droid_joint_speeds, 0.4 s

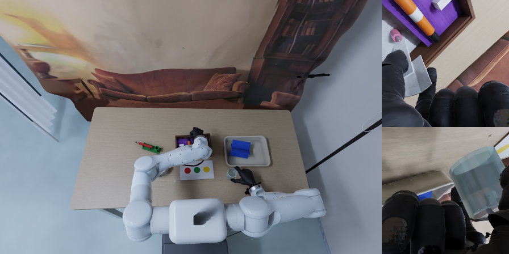R joints -43 -13 -33 -101 -2 -2 -67, 302 -270 58, 26 87 -42, -96 29 0, 55, tips -8 -110 196, 0 -178 198, -5 -135 119, 4 -134 105, 26 -135 103. L joints 27 -82 -5 -77 69 37 -65, 527 -32 139, 0 0 -100, 100 3 0, 36, tips 11 128 194, 17 176 191, -2 143 106, 14 142 90, 39 133 86. Camera -103 27 1410, 50 -2 -87, -4 -100 0

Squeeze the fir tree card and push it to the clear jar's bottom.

[0.21, 0.17, 0.09, -0.36, -0.04, 0.24, 0.33, 0.53, 0.000, 0.000, 0.000, 0.000, 0.000, 0.000, 0.000, 0.000, 0.000, 0.000, 0.000, 0.000, 0.000, 0.000, 0.000, 0.05, 0.26, -0.15, -0.38, -0.08, 0.08, 0.09, 0.68, 0.000, 0.000, 0.000, 0.000, 0.000, 0.000, 0.000, 0.000, 0.000, 0.000, 0.000, 0.000, 0.000, 0.000, 0.000]
